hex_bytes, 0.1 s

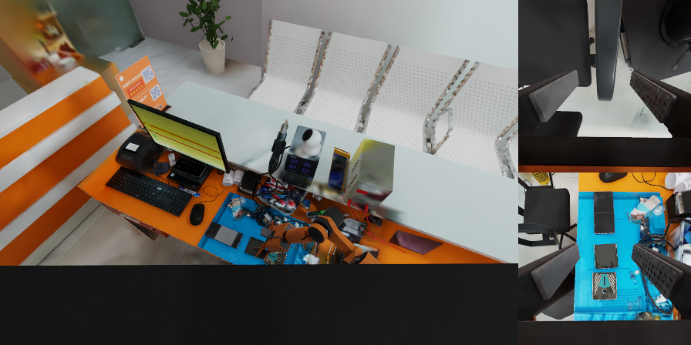R 0 846 260, -47 86 21, 41 1 91, 70. L -360 1030 -106, 0 100 -1, 94 0 -34, 70. Base. Camera 990, 0 83 56, 100 0 0

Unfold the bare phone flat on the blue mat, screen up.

8008008008008008000017A97F68368097ED7FE012800800800
